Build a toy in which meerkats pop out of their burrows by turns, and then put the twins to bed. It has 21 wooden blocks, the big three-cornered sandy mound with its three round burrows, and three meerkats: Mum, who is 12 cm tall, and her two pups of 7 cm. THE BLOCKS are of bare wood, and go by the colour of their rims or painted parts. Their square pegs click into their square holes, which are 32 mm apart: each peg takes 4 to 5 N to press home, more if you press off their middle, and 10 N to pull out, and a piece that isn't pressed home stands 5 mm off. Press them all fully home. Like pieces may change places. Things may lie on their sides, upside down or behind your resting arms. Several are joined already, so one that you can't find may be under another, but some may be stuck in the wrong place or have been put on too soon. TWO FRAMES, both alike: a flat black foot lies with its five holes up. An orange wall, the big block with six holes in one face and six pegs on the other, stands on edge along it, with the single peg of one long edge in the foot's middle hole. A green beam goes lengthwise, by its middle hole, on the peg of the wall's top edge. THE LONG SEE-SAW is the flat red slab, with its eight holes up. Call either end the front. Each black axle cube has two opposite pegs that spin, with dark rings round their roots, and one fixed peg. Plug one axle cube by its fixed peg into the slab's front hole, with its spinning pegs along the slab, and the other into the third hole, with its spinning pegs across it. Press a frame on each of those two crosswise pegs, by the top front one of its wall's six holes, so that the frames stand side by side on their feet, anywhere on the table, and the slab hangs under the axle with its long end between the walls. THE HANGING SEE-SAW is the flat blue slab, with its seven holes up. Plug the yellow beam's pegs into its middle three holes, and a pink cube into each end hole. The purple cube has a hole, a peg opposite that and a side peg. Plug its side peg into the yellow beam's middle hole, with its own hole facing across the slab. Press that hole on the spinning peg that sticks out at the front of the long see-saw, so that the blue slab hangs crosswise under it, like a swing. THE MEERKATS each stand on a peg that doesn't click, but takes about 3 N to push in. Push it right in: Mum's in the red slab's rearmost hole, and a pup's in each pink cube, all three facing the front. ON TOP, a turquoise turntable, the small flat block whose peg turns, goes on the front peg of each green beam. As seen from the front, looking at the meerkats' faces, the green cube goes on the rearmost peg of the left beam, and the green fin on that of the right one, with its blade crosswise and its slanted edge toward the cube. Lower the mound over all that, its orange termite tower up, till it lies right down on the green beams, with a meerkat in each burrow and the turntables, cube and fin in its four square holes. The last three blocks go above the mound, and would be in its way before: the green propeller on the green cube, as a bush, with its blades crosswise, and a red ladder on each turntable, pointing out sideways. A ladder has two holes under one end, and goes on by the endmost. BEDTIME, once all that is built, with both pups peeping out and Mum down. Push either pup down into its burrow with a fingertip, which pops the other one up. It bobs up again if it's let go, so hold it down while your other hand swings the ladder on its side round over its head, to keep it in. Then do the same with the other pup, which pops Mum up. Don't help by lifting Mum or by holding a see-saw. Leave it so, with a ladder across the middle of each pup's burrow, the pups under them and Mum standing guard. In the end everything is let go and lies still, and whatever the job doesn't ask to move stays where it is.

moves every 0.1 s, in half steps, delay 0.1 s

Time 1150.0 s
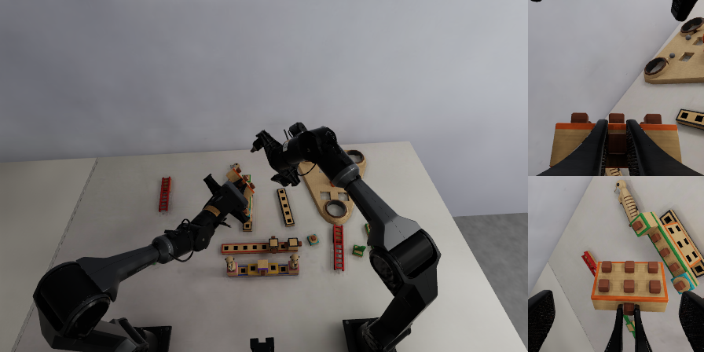C553 R500645374452575545556566451091 L483662370545526586563559450013

R589486493496518495500 L539502538475506504490
R587488491495518496500 L549502538473510503490
R588490487495518496500 L558508532473516500490
R589490485496520495500 L567512526474520499490
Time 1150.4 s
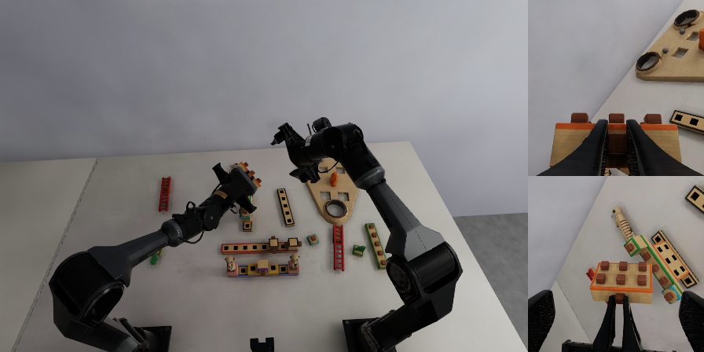C553 R513639374456574551551567447091 L489662377545537581561554442013

R586492483496520495500 L568516522475522497490
R587492479496520495500 L570520519474524499490
R587494474495520496500 L570524519472526497490
R579498476495518496500 L562522513475524497490
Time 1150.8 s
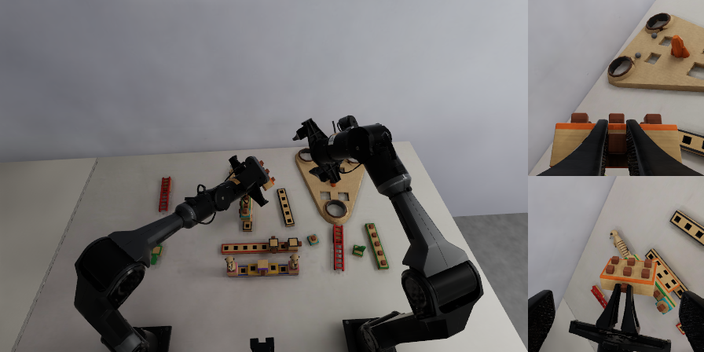C553 R527634372462573558545569443091 L500666382554547570555544429013

R571500477495516496500 L563528511472528497490
R566502476495516496500 L567536509470530498490
R546510481494512495500 L549526503477524498490
R527516487494506495500 L543532499474524499490
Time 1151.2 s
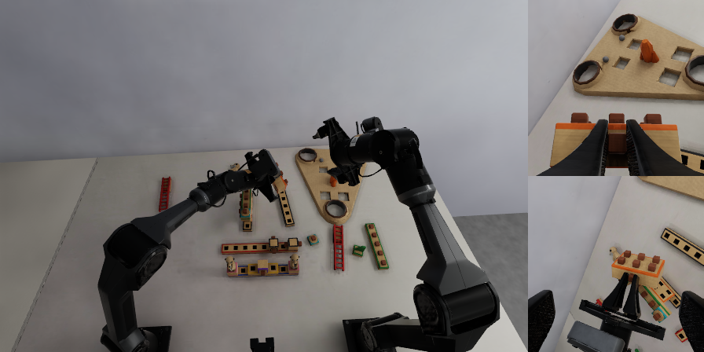C553 R537630369468571562540570441091 L510672386563555555545532417013

R513520492492504497500 L546538498470528501490
R500542497486498502500 L545546495464532502490
R489562502481494506500 L540556489460534504490
R477582505475490511500 L526560481464532506490
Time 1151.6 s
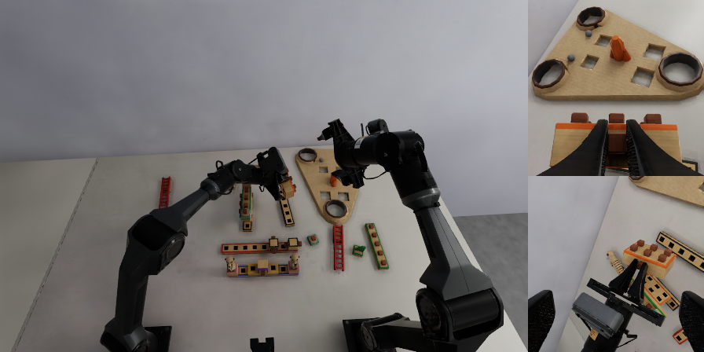C553 R539632368468572561539569439091 L518680387569562536533517407013

R466596510473490517500 L514560478467528508490
R469588512474492516500 L505546479475522507490
R472590512474492519500 L500536483484516506490
R472592512475494521500 L499530487490510503490
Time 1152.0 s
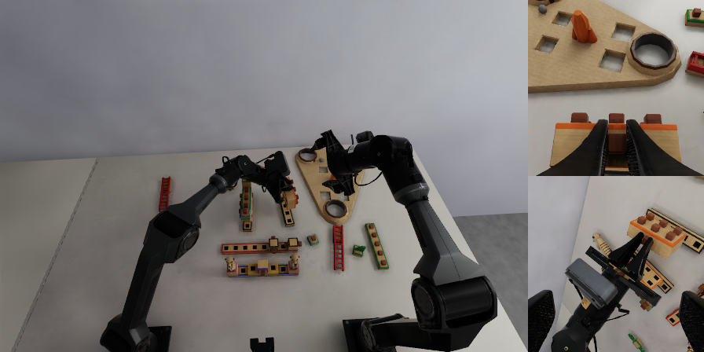C553 R535643368459576551537564433091 L520691386570569517521502402013

R474584509478496521500 L500522490496506502490
R476588510475498524500 L500508490
R477592508475502529500 L499498492
R483576507479502522500 L500494493
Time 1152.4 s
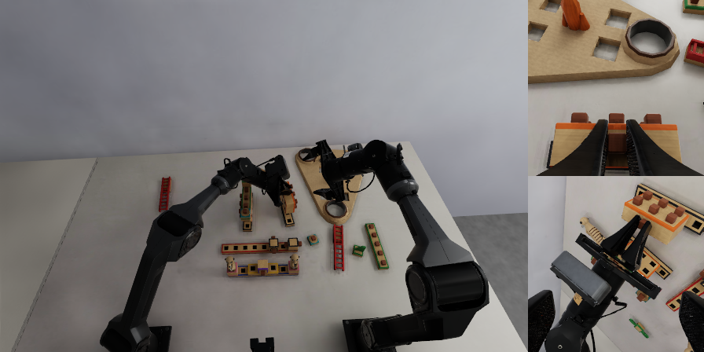C553 R531655370448575541530561427091 L520695385569571514519500402013

R485580507478506524500 L502492494
R489584509477510528500 L502492494
R493570507481508523500 L500492493
R497574508481512523500 L500492493
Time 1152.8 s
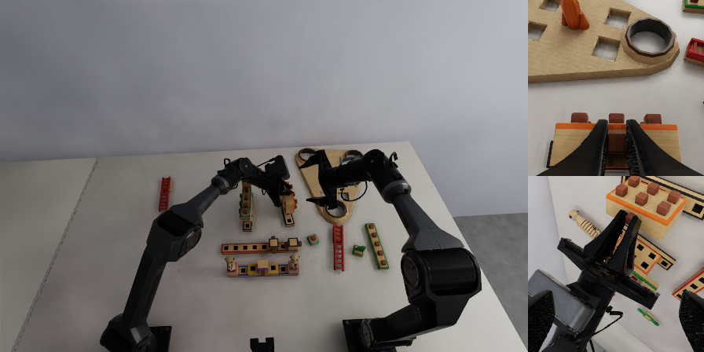C553 R529666371440571536519557420091 L520695385569571514519501402013

R500582507479516526500 L502492494
R501570506480514520500 L502492494
R505576504482516519500 L500492493
R508582503482518519500 L500492493
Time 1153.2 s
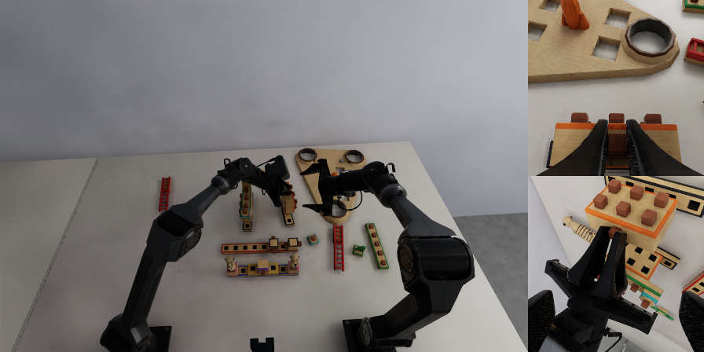C553 R529676373434566536506552415091 L520695385569571514519501402013

R509578501482518519500 L502490494
R513578499482518514500 L500492493
R513570495485516511500 L500492493
R510566493486514509500 L500492493
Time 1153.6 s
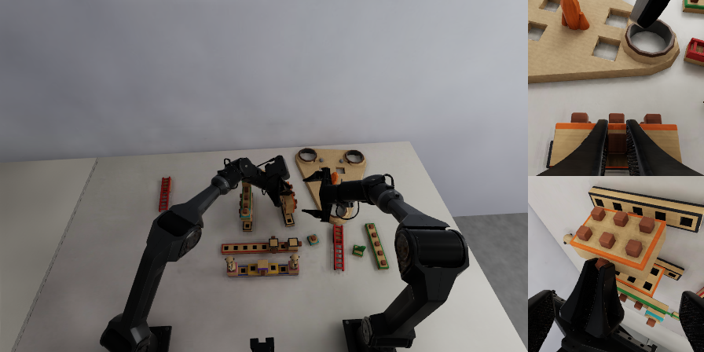C553 R531685374433564538494547412091 L520695385569571514519501402013

R510560493487510508500 L502492494
R506548492490508507500 L500492493
R506540492491506506500 L500490493
R505536489489506505500 L503490492
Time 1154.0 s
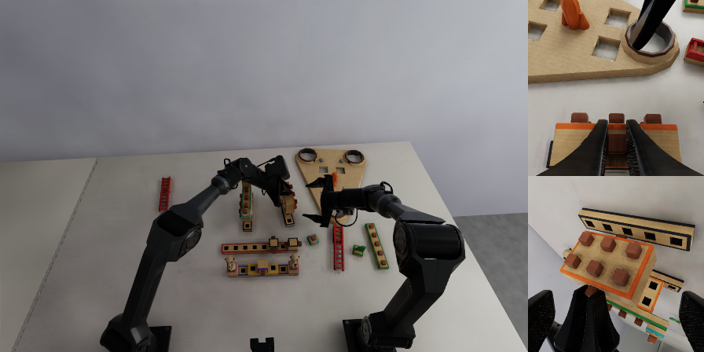C553 R533693374434563541487543411091 L520696385569571514519501402013

R505536489490506503500 L502492494
R504534488490506503500 L500492493
R504534488489504505500 L500492493
R504534488489504505500 L503490492
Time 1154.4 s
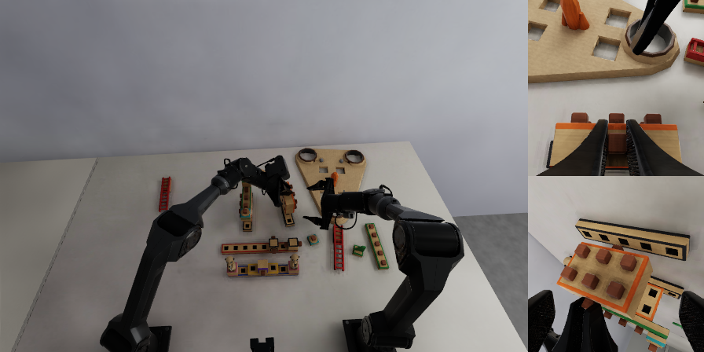C553 R534696374435564542484542411091 L520696385569571514519501402013

R504532488491504506500 L502490494
R499526487492504504500 L500492493
R498520489492502504500 L500492493
R497516490492500504500 L500490493
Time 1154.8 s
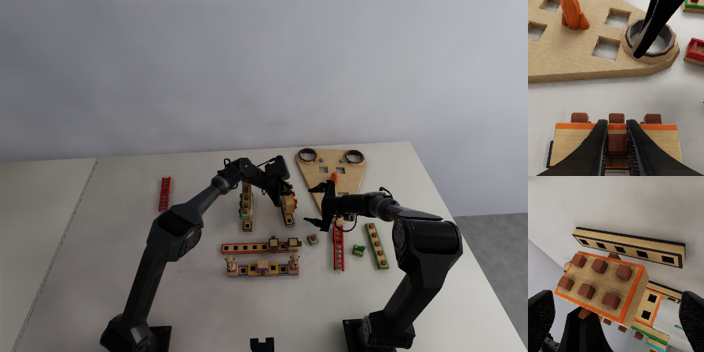C553 R535699374436564542482541410091 L520696385569571514519501402013

R495516489492500504500 L500492493
R495514489492500504500 L500492493
R495514489492500504500 L503490492
R495514489492500504500 L502492494
R495514489492500504500 L500492493
R495514489492500504500 L500490493
R497512490495500504500 L502490494
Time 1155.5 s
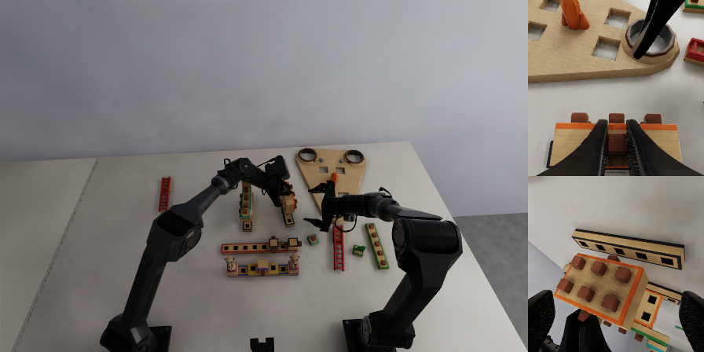C553 R535700374436564542481540410091 L520696385569571514519501402013

R497508490 L500492493
R497504493 L501490491
R497500498 L500492493
L502492494
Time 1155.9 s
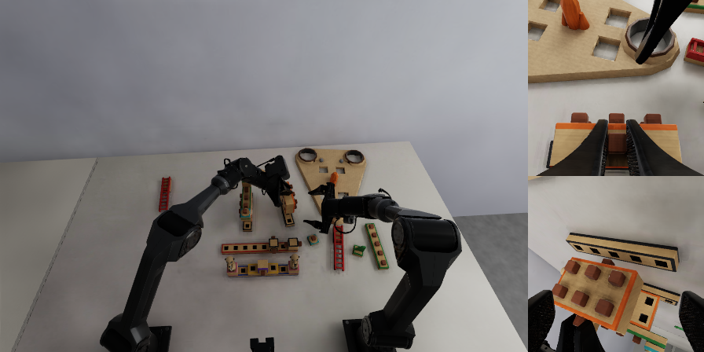C553 R535701373436565541480538410091 L520696385569571514519501402013

L500490493
L500490493
L502492494
L503492492
L500490493
L500490493
L502492494
L502490494
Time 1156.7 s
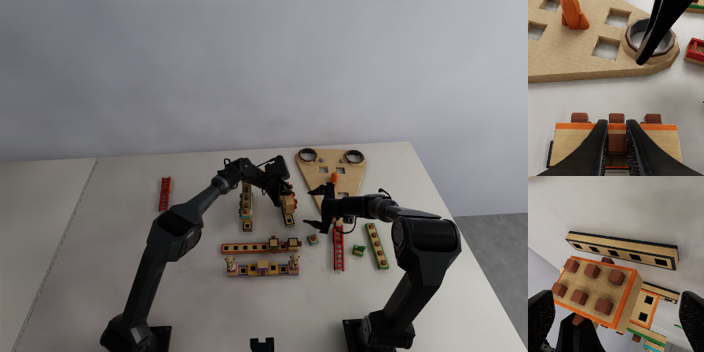C553 R534701373435564541481538410091 L520696385569571514519501402013

L500490493
L499496494
L499502494
L495506496497502498490
L494510498
L495506496
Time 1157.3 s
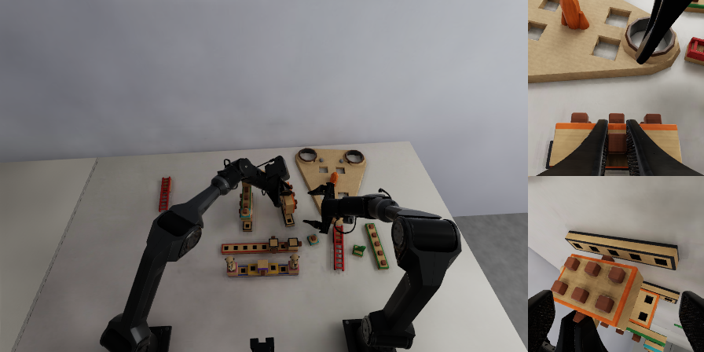C553 R534701373435564541481538409091 L520696386570570514519500402013

L496502495
L499496494
L499494494
L500494493
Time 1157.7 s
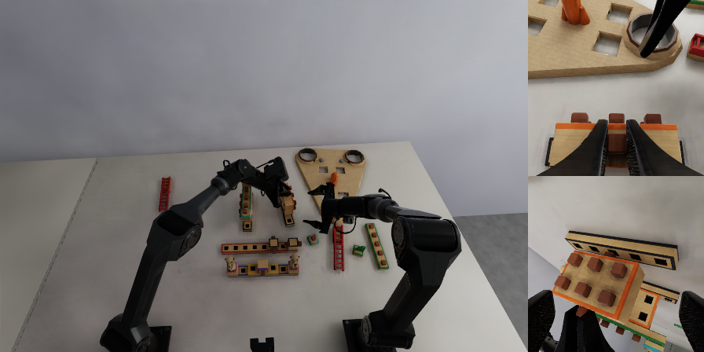C553 R534701373435564541481538409091 L519698386570570514519500402013

L500494493
L499494494
L499494494
L499494494
L500492493
L500494493
L499494494
L500494493
L499498494
L497500493
L497504493
L498506496
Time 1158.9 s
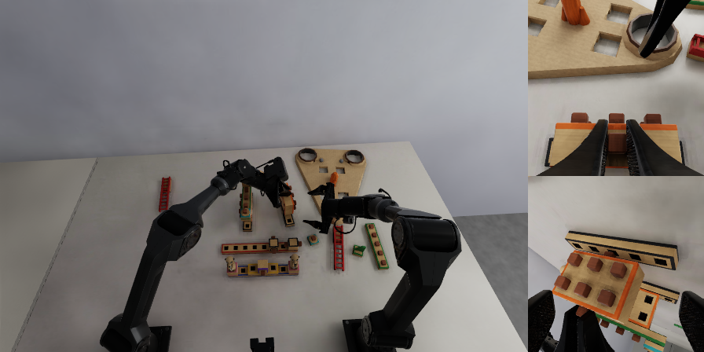C553 R534701373435564541481538409091 L519698386570570513519500402013

L500504497
L500506500497500500490
L501506498
L500504497
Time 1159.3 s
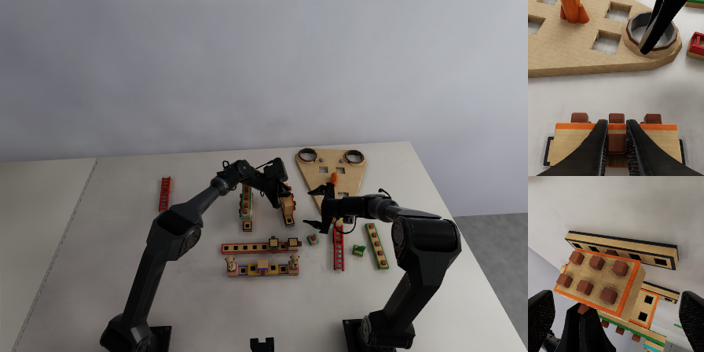C553 R534701373435564541481538409091 L519699386570570513519500402013

L500504497
L500504497
L500504497
L500504497
L500504497
L500504497
L499504494
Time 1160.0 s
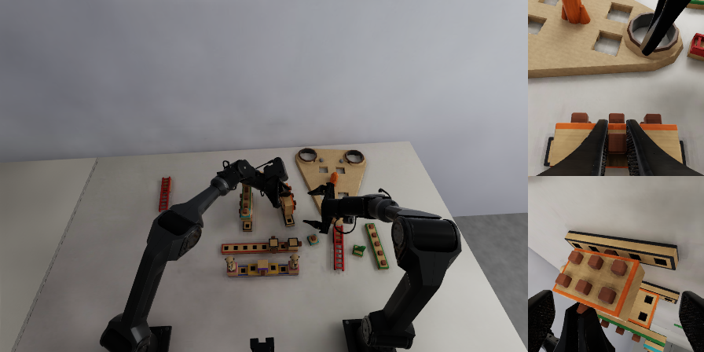C553 R534701373435564541481538409091 L519699386570570513519499402013

L499504494
L498504496
L499504494
L499504494
L497506490498502503490
L494510484498502506490
L494510484498502506490
L493510485496502505490
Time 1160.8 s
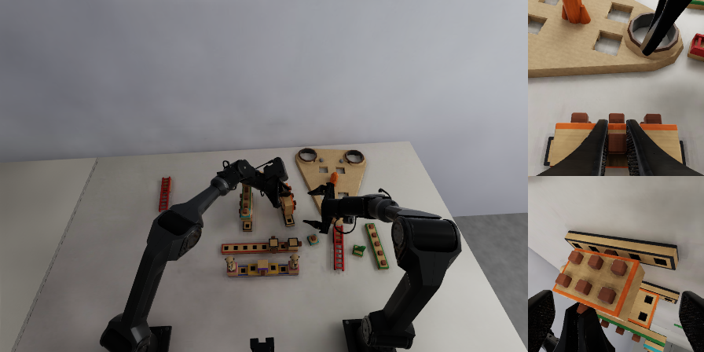C553 R534701373435564541481538409091 L519699386570570513520499402013

L494506488
L496498492
L496498492
L499500492
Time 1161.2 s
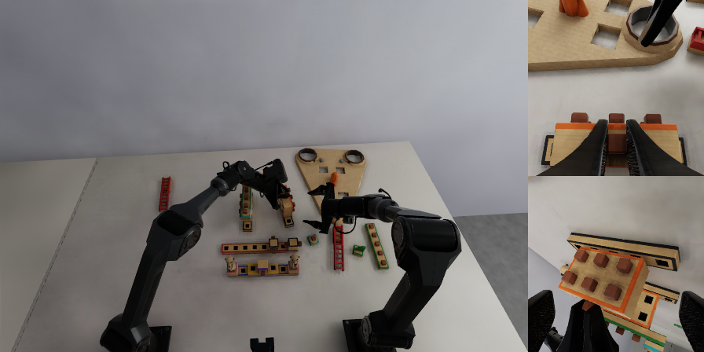C553 R534701373435564541481538409091 L518700385569571513520499402013

L500500493
L500500493
L502500494
L502502494
L504504495
L504504495
L502504494
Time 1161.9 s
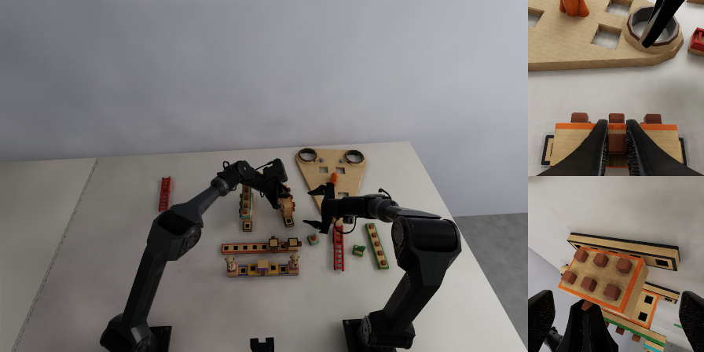C553 R534701373435564541481538409091 L518700385569571513520498402013

L500504493
L500504493
L500504493
L500504493
L502504494
L503504492
L500504493
L499504494
L499504494
L499504494
L499504494
L494518491499502504490
L489534487498502506490
L483554483495506511490
L478574476491508516490
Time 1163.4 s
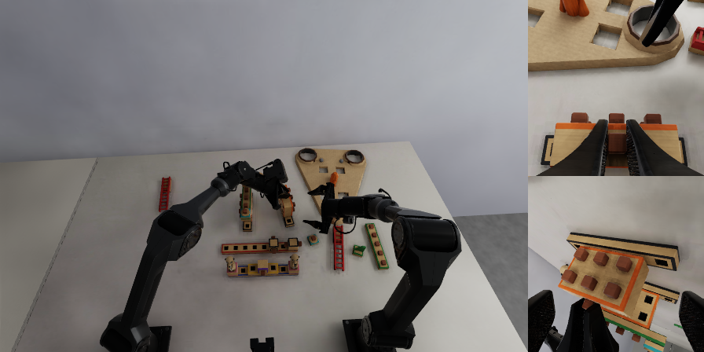C553 R534701373435564541481538409091 L518701385569571513520499402013

L475576472488508516490
L474580474487506518490
L476578475488506516490
L476576475488506516490
L489536487494502505490
L504496501499496494490
hold
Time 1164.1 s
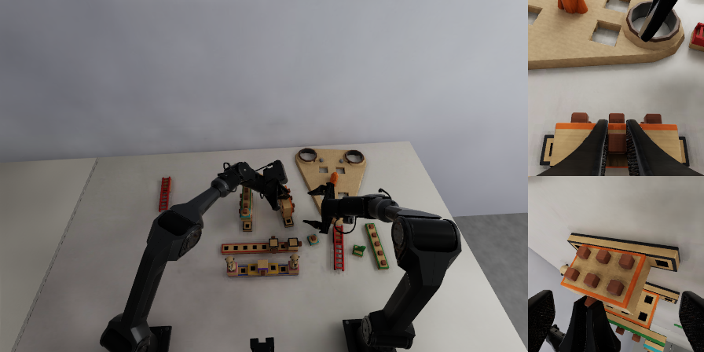C553 R534701373435564541481538409091 L518701385569572513519500402013

L500508497
L498508496
L499508494
L501508496
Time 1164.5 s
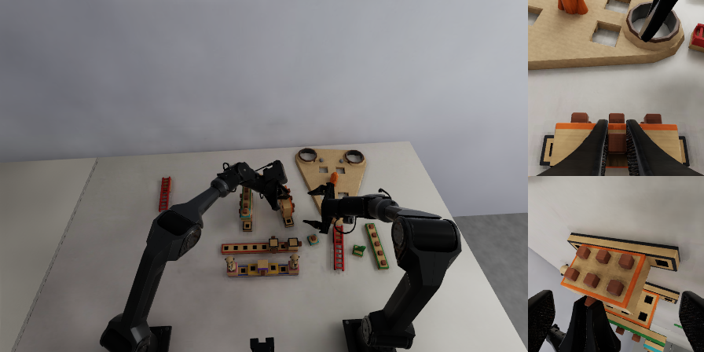C553 R534701373435564541481538409091 L518701385569571513519500402013

L501508496
L498508496
L498508496
L501508496
L501508496
L499508494
L498508496
L498508496
L501508496497500500519
L501508496497500500519
L501508496497500500513
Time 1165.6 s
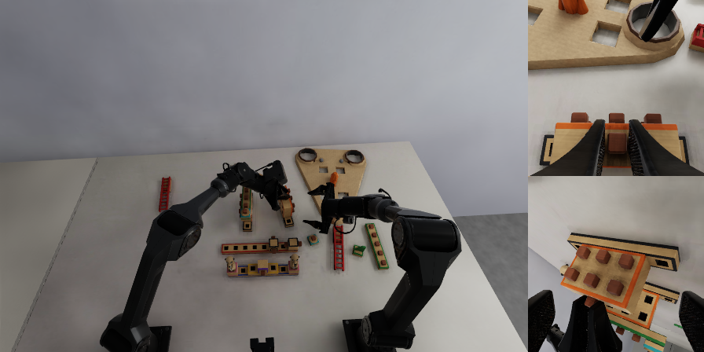C553 R534701373435564541481538409091 L518702385569571513519499402024

L500504497
L500502497
L501502496
L501500496
hold
L501502496
L501502496
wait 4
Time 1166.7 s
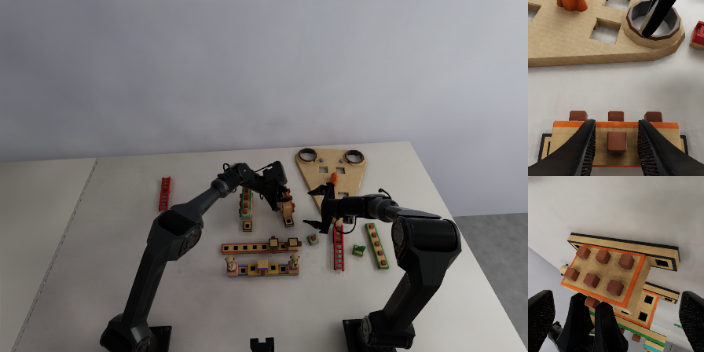C553 R534701373435564541481538409091 L518702385569571513519499402031

hold
hold
L496486499500498497500
L490474500
L475460497
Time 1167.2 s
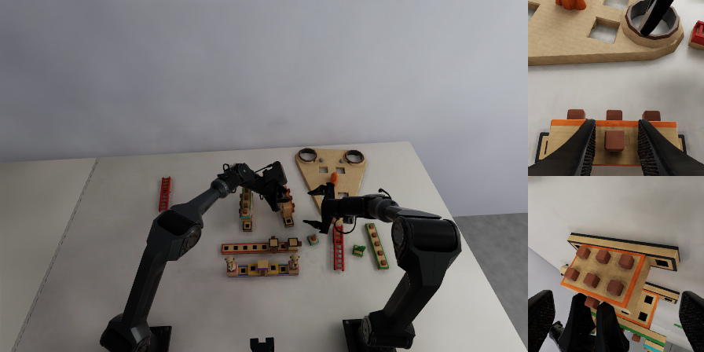C553 R534701373435564541481538409091 L518703384569572512520498402031

L462446498
L462412502500490500500
L468386504496482502500
L480372508494470505511
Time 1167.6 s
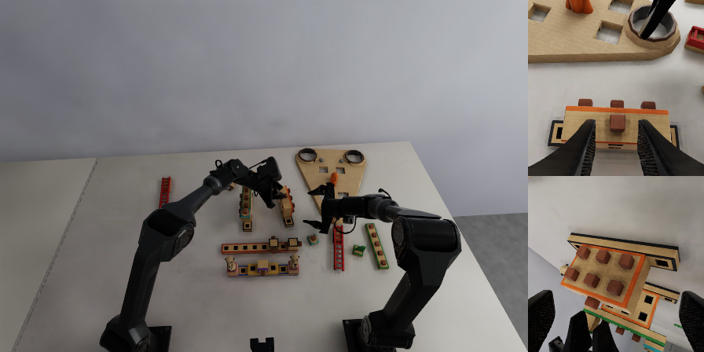C553 R534701373435564541481538409091 L513697385569571514522498402031

L488366513493462507511
L488370516495456504510
L491376513496454502506
L487386511498452499506
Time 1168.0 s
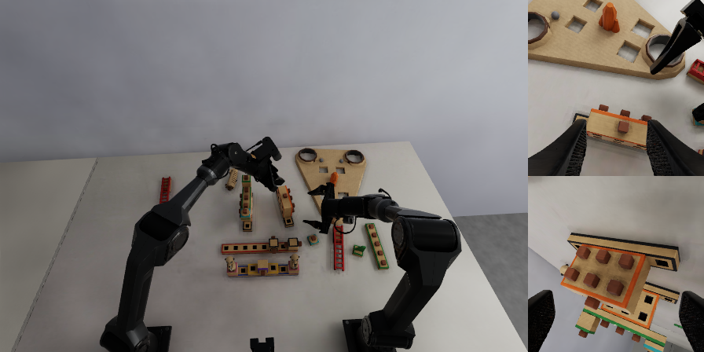C553 R534701373435564541481538409091 L510678387563575523540494409044

L483390513500452497500
L477404511501452496500
L474416509499452494500
L472442505496452495500
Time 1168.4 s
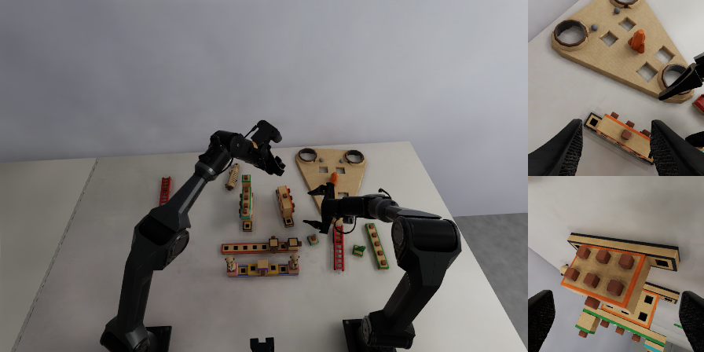C553 R534701373435564541481538409091 L509662389555575537563492423049

L469460502495452496500
L467490498492454501500
L463516493488454503500
L459542488485456507500
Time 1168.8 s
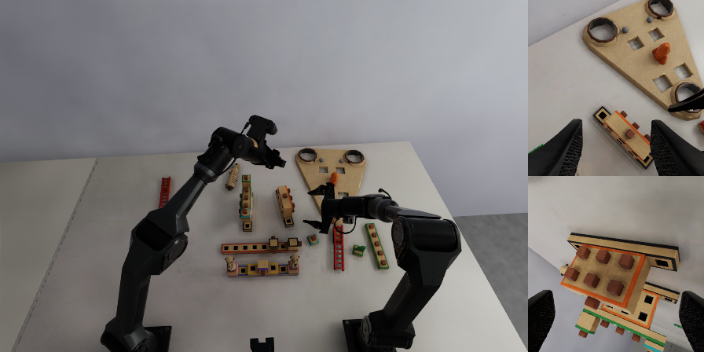C553 R534701373435564541481538409091 L504658389542577547583489445049

L457556484487458508500
L470536491495470506500
L471532489499472504500
L467534484499470504500
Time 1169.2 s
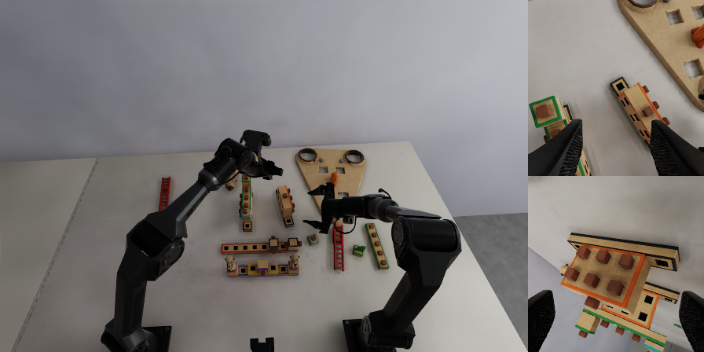C553 R534701373435564541481538409091 L498669385527585546593490465049

L469530485499472504500
L464532482501472506500
L460536476503472507500
L460538474504472505500
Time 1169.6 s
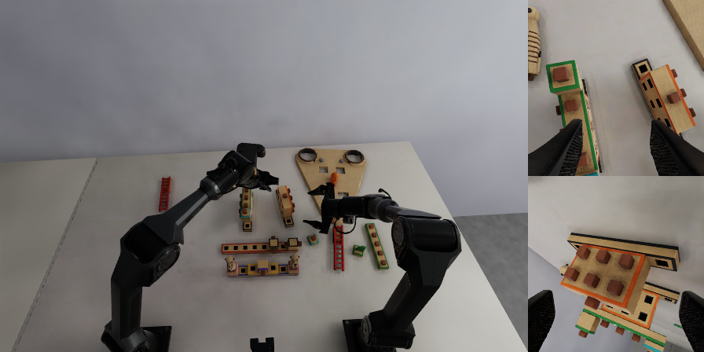C553 R534701373435564541481538409091 L491678380515588546598494481049

L463534476505476506500
L467526481506480505500
L473518486508484503500
L480510490509488501500
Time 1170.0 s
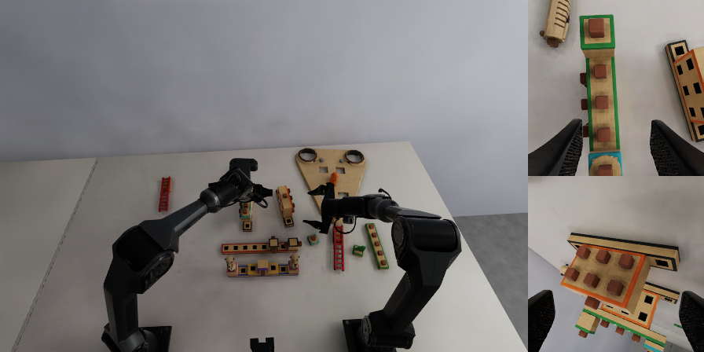C553 R534701373435564541481538409091 L485686374503589546600499495049

L487506493507492500500
L493496500507496500500
L498496506508498499500
L502496511508500499500
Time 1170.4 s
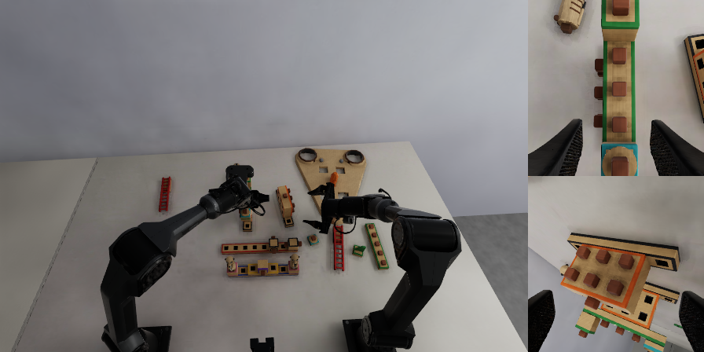C553 R534701373435564541481538409091 L482690372499589546600501500049

L502498514507500497500
L502500514506500499500
L501506516
L501510516
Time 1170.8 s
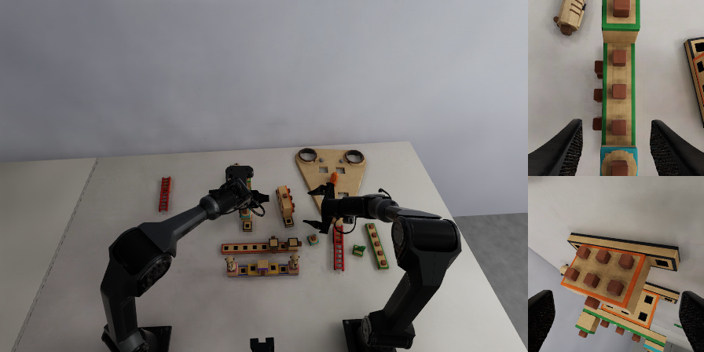C553 R534701373435564541481538409091 L482691373500588547600500501049

L501508513
L500504510
L499500509
L500500510
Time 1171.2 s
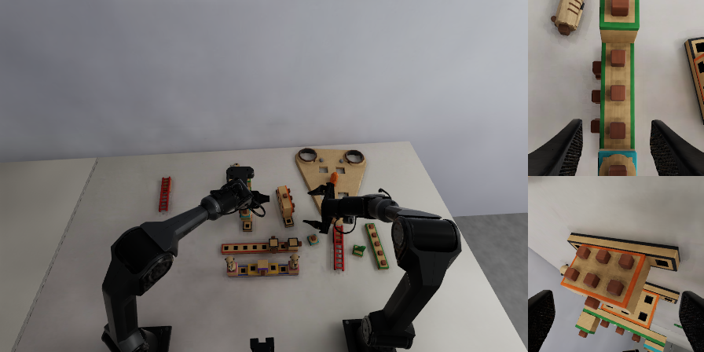C553 R534701373435564541481538409091 L482692373500588547600500501049

L500500510
L500498510
L500498510
L500498510
L500498510
L500498510
L500498510
L499498509
L500498507
L499498504
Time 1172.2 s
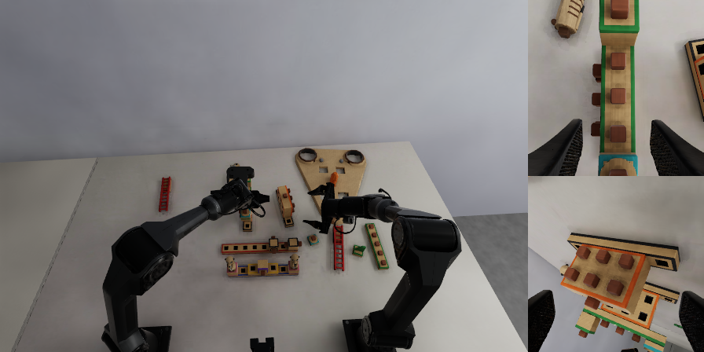C553 R534701373435564541481538409091 L482692374500588548600500500049

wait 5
L501506508
L501512516503500500500
L504522522
L505526528504498498500
